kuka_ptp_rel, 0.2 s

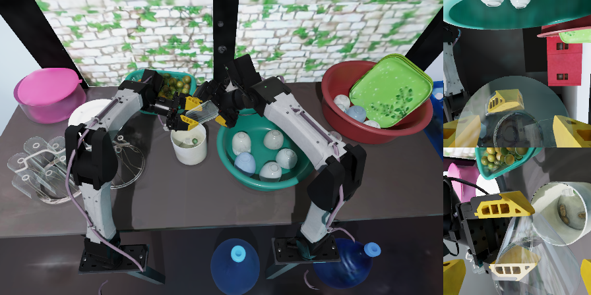R joints 32 100 104 -48 -20 64, 369 -11 290, 38 65 -66, -23 -63 -75, 90. L joints -16 121 108 -58 77 -104, 384 31 240, -20 -96 -22, 97 -22 8, 55. Camera -147 -27 854, 55 -3 -84, -4 -100 0

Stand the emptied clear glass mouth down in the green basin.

R: GRIP(90.2)
L: GRIP(14.4)
